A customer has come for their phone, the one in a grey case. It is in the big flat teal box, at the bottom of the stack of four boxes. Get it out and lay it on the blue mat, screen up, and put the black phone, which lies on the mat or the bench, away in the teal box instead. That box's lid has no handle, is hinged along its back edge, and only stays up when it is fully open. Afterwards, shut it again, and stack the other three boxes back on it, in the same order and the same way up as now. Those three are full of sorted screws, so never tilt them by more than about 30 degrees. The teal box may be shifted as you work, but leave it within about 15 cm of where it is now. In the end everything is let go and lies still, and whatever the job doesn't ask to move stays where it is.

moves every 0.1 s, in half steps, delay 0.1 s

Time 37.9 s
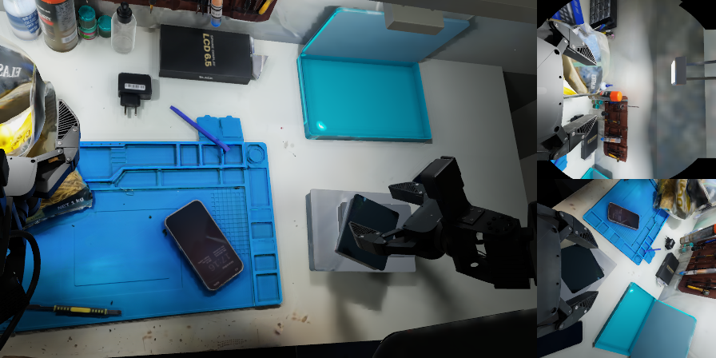C566 R603688300466586539575500566097e683593235 L466656320490526596600500510109e423590215

R634488542505506504500
R632504525
R622518515500502500500
R614530508e492500452
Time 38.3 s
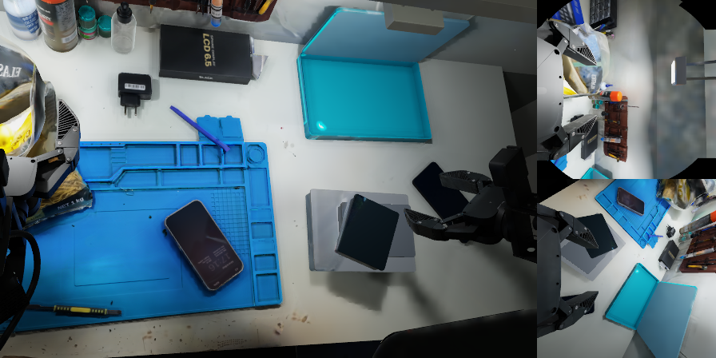C566 R628687307464584541575500566097e683609210 L466656320490526596600500510109e423590215

R611538503e493502465
R603542501
R601546502
R599550500
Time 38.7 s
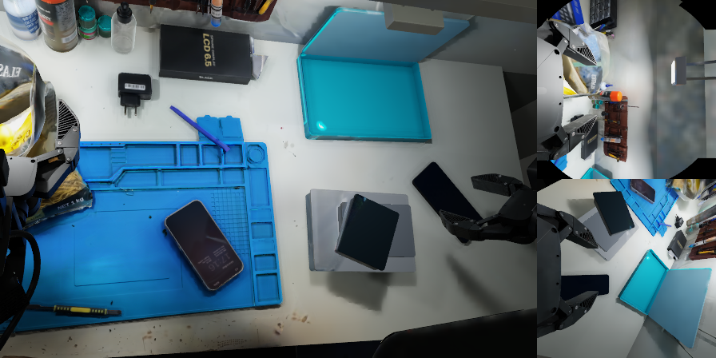C566 R649694309463584541575500567097e682609204 L466656320490526596600500510109e423590215

R598552500
R559532497
R521512498
hold
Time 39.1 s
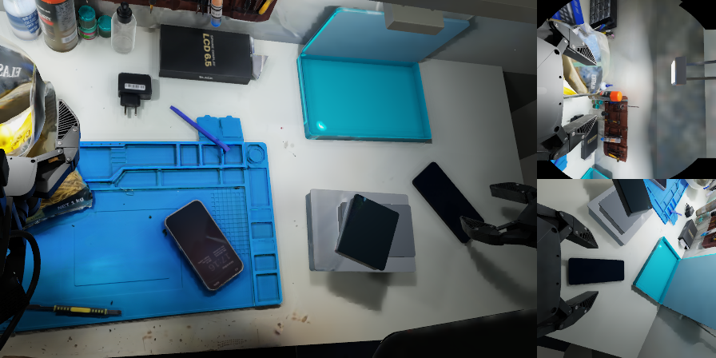C566 R663702309464584541575500566097e682609205 L466656320490526596600500510109e423590215

hold
hold
R492516508
R486534515
R481548516
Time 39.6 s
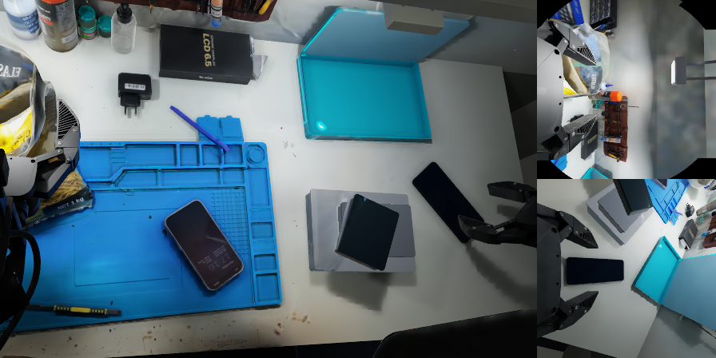C566 R663704310464584541575500566097e682609207 L466656320490526596600500510109e423590215

R484552514
R490548508
R498542501
R500522500500502500460
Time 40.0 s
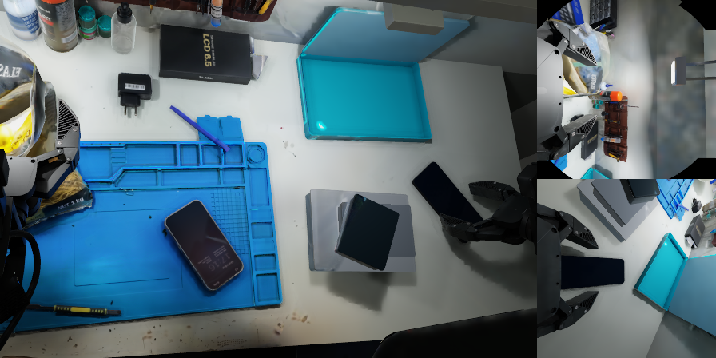C566 R660714312464584541575500566097e683610213 L466656320490526596600500510109e423590215

R500506500500502500460
R497498503500500500463
R497498503502500501481
R499498502502500501482
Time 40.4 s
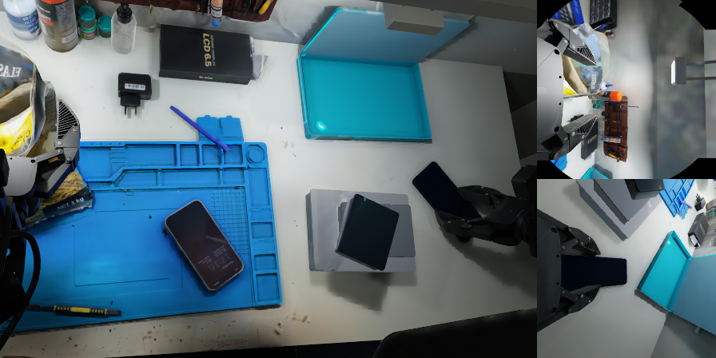C566 R660716312464584541575500566074e683611214 L466656320490526596600500510109e423590215

R499498502500500500482
hold
R496478505
R496456507
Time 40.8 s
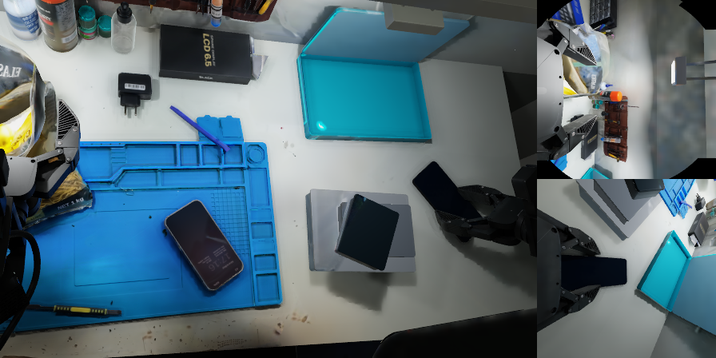C566 R660715312465584540575500566074e683610214 L466656320490526596600500510109e423590215

R490434522
R485426531
R489450524
R495480511
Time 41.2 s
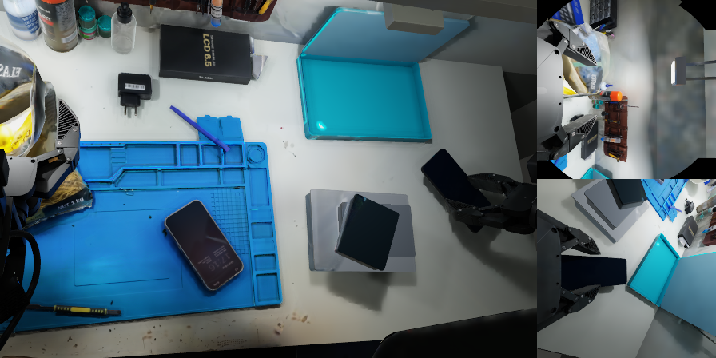C566 R658704316465584541576500566074e683608213 L466656320490526596600500510109e423590215

hold
hold
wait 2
R483498518499494502490
R467494537500486500490
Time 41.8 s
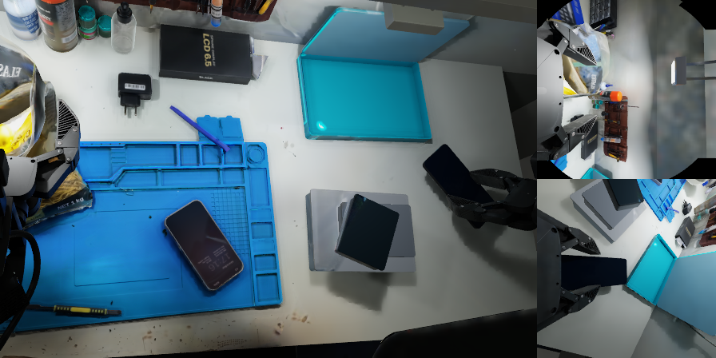C566 R657703317464584540575501566074e684606216 L466656320490526596600500510109e423590215

R447486566502476499490
R434486575500472500490
R464490555501480496490
R469502554499476489490
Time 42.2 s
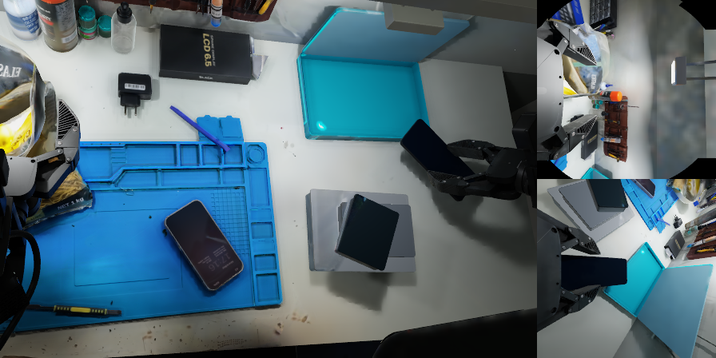C566 R645699329456582536565501576074e683593238 L466656320490526596600500510109e423590215

R440508560497472497490
R412502582499464498490
R415514576499466498490
R409520575501466498490
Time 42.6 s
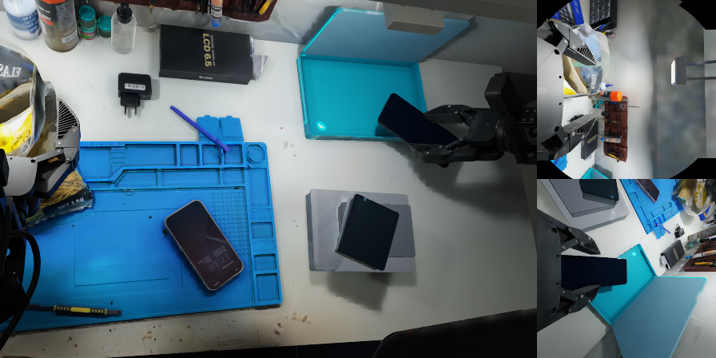C566 R632699343451583526548500588074e671585263 L466656320490526596600500510109e423590215

R408522572501466498490
R416530564499470498490
R426536561500474500490
R455556535500486500490
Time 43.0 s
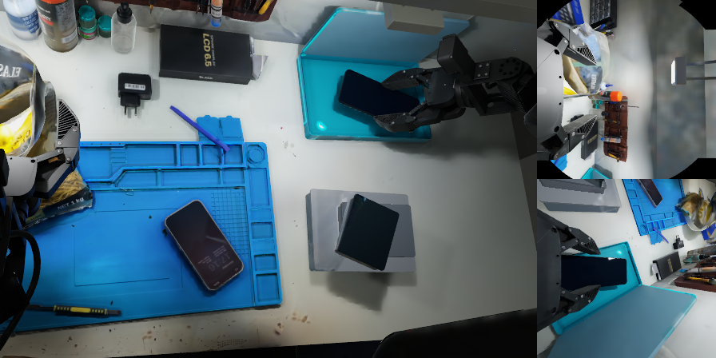C566 R615703357447584514527500596074e656593280 L466656320490526596600500510109e423590215

R481574516
R500562500
R501538498
R499512502500498500519
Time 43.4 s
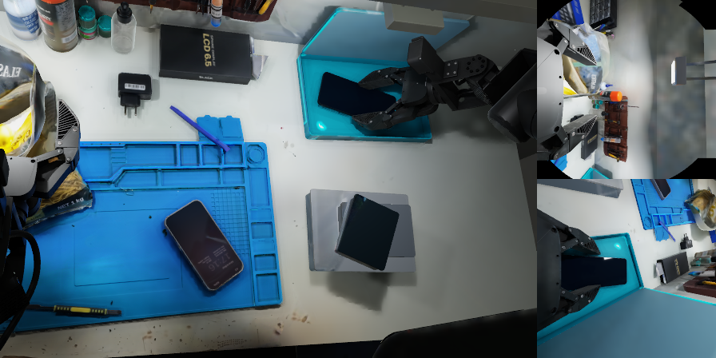C566 R611714360447584512523501597074e646605285 L466656320490526596600500510109e423590215

R499504502500498500519
R499500504502500501516
R502502501500500500507
hold
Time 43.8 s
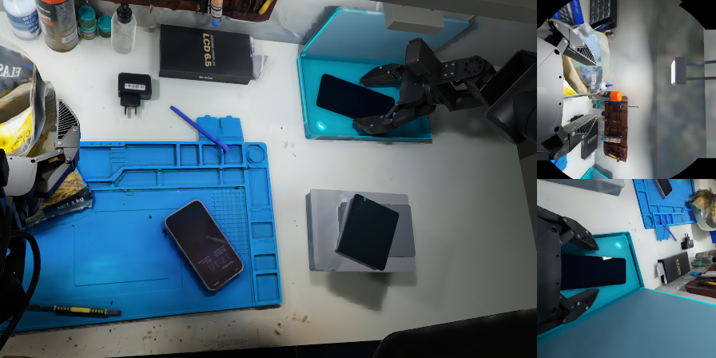C566 R610715361447584512522500598091e646607285 L466656320490526596600500510109e423590215

hold
hold
hold
R500482500
R500464500
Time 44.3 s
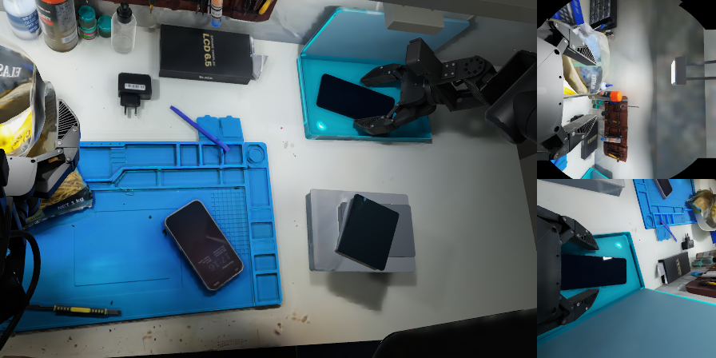C566 R610715360447584511522501598092e646605284 L466656320490526596600500510109e423590215

R516432496502500499494
R528410487502500499494
R543398495512498493484
R549398503520494487486
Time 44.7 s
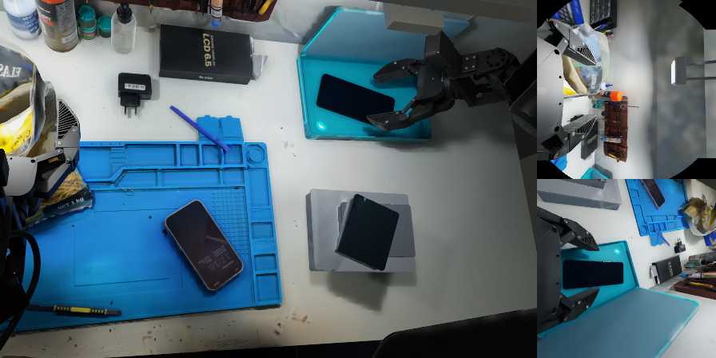C566 R614702358448584512522499598086e653594281 L466656320490526596600500510109e423590215

R549402517532490480479
R549404534542488474485
R544404537545488471479
R544404537546488469485
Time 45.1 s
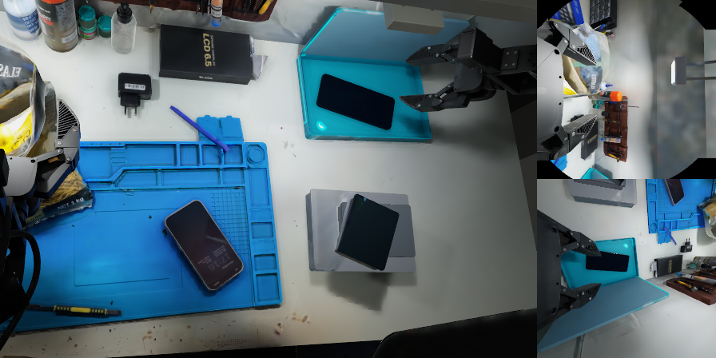C566 R624684363461587530512472595064e663578273 L466656320490526596600500510109e423590215

R542406536545486471478
R544406537545486471485
R528444520528492483490
R507478504507498496500
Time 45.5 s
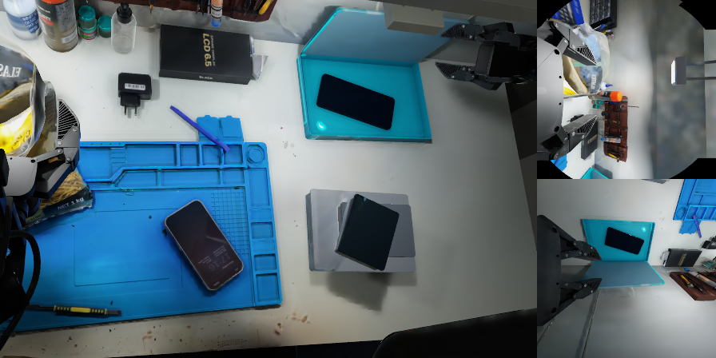C566 R632666370475581553495444583043e668569264 L466656320490526596600500510109e423590215

hold
hold
hold
R495500511 L519506493498504499500
R485502523 L539512486498510501500
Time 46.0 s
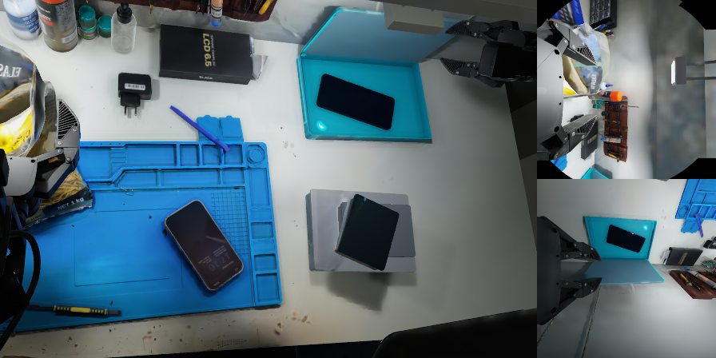C566 R632665370475580554494443582041e668568264 L466656320491526596600500509109e423591214

R470502542 L569524473493518502500
R461504554 L589532464491522502500
R465516544 L598534460491524502500
R476528529 L598534460491526502500
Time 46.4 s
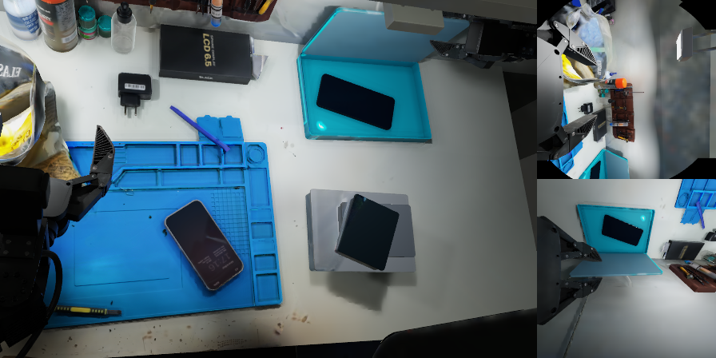C566 R627665379475580555494443582041e662569270 L480660315503530595600503496109e423594214

R489536509 L597532462491526502500
R494538498 L595532462491524502500
R500526477 L598532460491524502500
R502512463 L598532460491524502500
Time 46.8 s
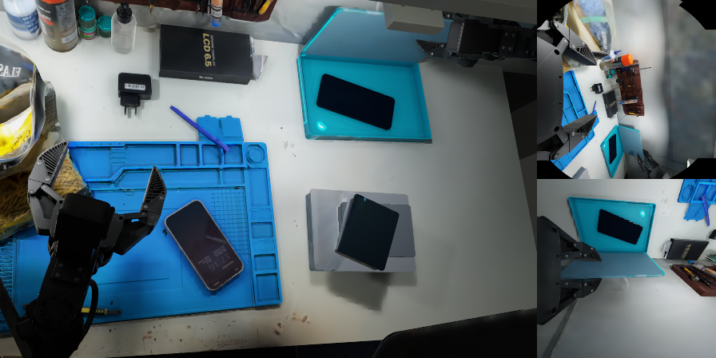C566 R625671380475580554494443582041e660572274 L499667308519536592597505478109e423602213

R503510451 L597530462491526502500
R504516445 L597528462491526502500
R505530437 L597526464493524502500
R506538433 L597526464491524502500
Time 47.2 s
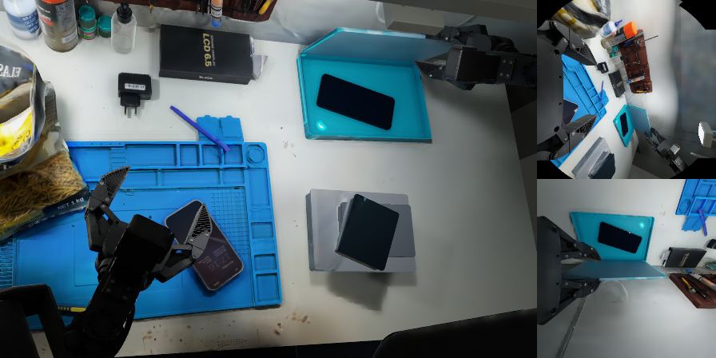C566 R626674371475580554494443582041e664572269 L519673300534542584592506460109e426613213

R504550433 L597526462491526502500
R503556436 L597524464493526502500e536578495
R503562443 L597526464493524502500e542582497
R504568445 L597526464492522500500
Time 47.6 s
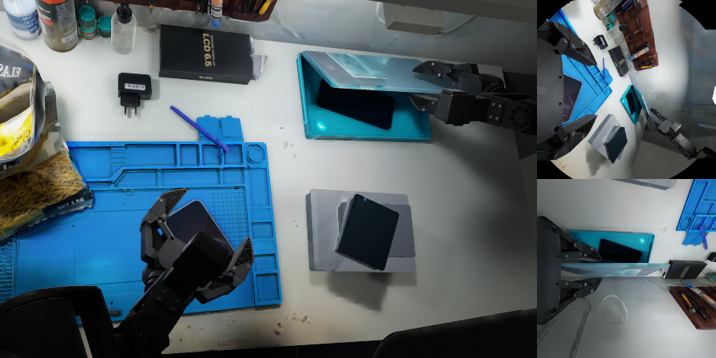C566 R627684359475580555494442581041e669575265 L538680292547548574582505444109e432627213

R503574451 L599526465491524502500
R502576455 L597526464493526502500
R501568465 L596524466493526502500
R502558478 L595528464493524502500
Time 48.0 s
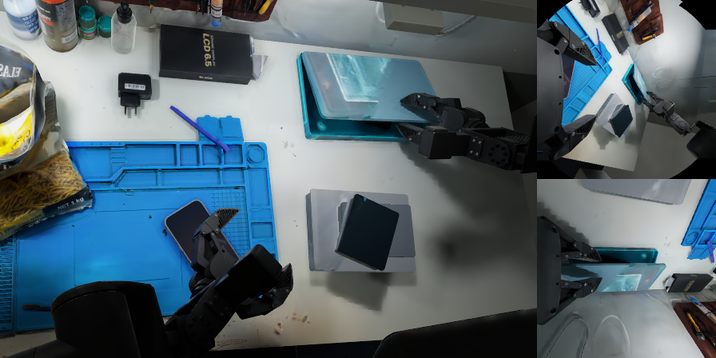C566 R627697350475580555494443582041e670580265 L557686285558553562571503430109e442641216

R500536477 L594528467493522502500
R500520471 L590534466493522502500
R501508473 L572542480496516501500
R502504478 L555552490498510501500e547532502
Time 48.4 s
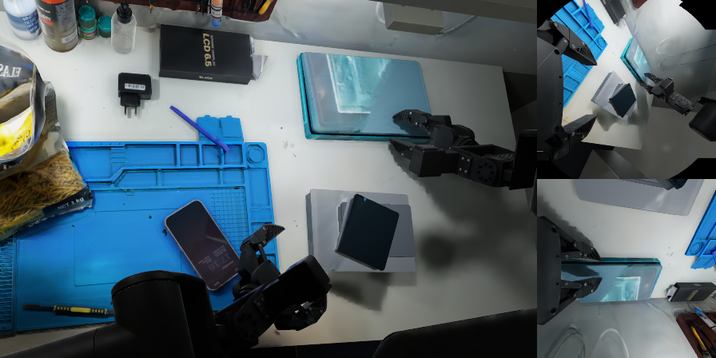C566 R627704345475580554494443582041e670583266 L575692278566557549560501420109e454652222

R501500488 L541560495e541528493
R499500496 L537564493
L520542495
L508516494
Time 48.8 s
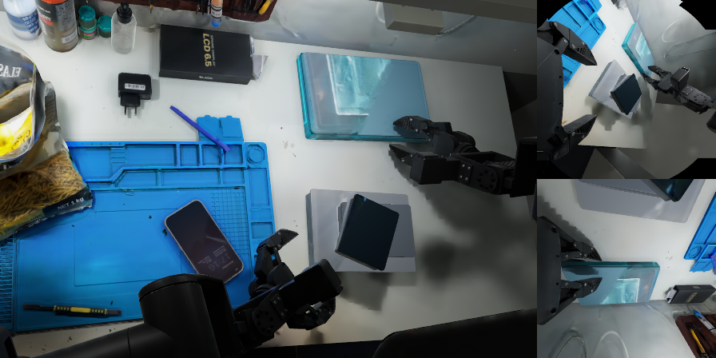C566 R628704343475580554494443582041e671583264 L583703278567557547557501418109e461656222

hold
L503500497
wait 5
R509480496
R519462493
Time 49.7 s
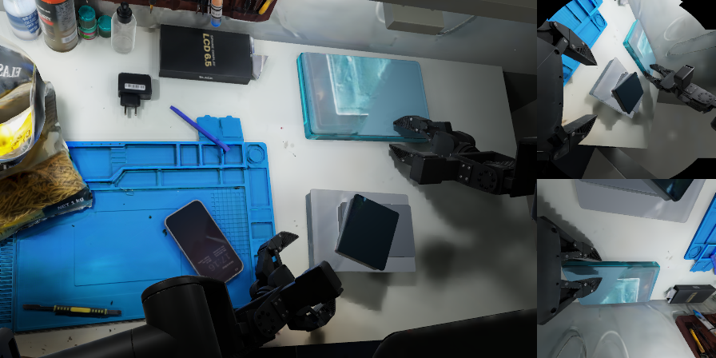C566 R628704343475580554494443582041e672583263 L584704277567557547557500418109e462657222

R531440484499504504500
R536424475498506506500
R527442447492516521514
R510464424487526534514
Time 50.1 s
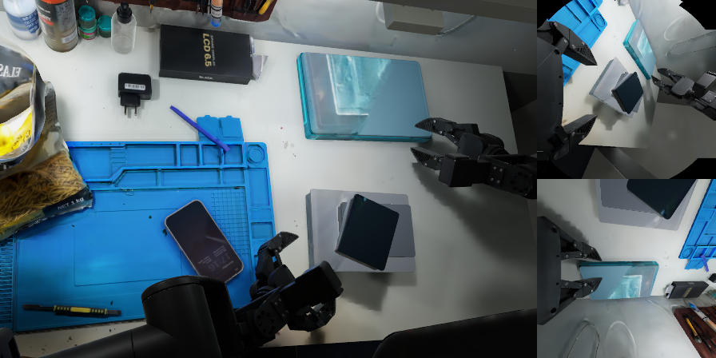C566 R634693337474581552498445584042e678579250 L584704277567557547557500418109e462657222

R501484403481530540525
R508486401479530538518
R517496393477530537526
R514502388477532537518
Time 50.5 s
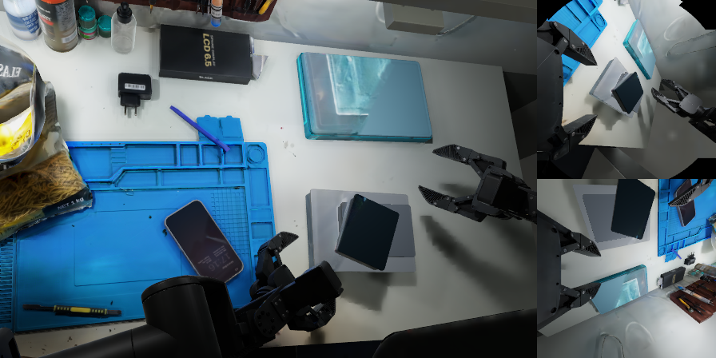C566 R634690318461579548529461587067e681572239 L584704277567557547557500418109e462657222

R514504386475532539526
R513504383475530539518
R512514394477528533524
R510522403478524527517
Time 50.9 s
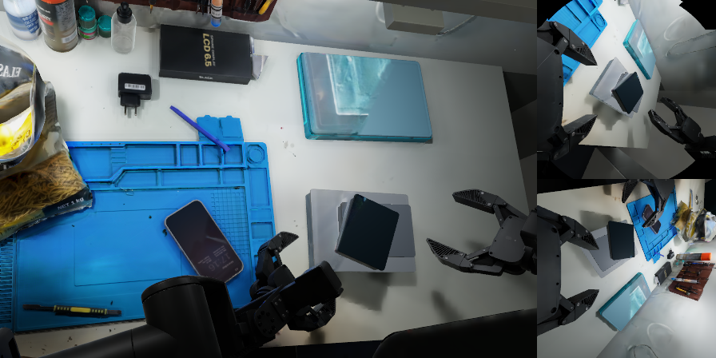C566 R635690296449573546555486582094e680567236 L584704277567557547557500418109e462657222

R498542425487516519511
R491560442492508508500
R479570455496504505500
R479572463
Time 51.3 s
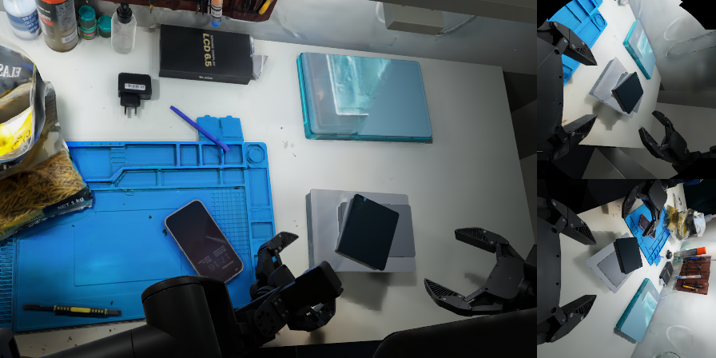C566 R634698283446571545563499578108e682574234 L584704277567557547557500418109e462657222

R487546478
R496516493
hold
hold
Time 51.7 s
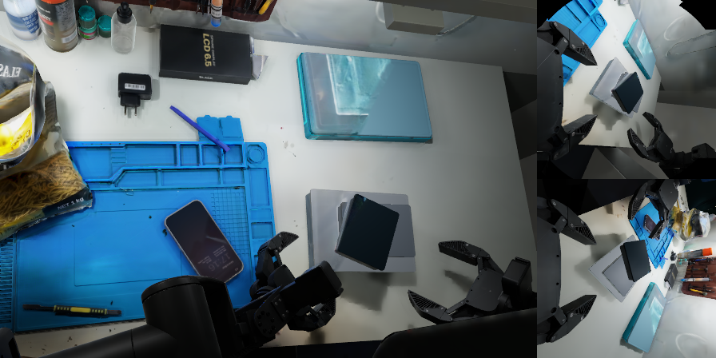C566 R632706279445570545564500577108e684583232 L584704277567557547557500418109e462657222

hold
R494512507 L508512508
R486524513 L514522516
R473536522 L524538525500500500490
R467544530 L531546531500500500490
R464528527 L531534525499500502491
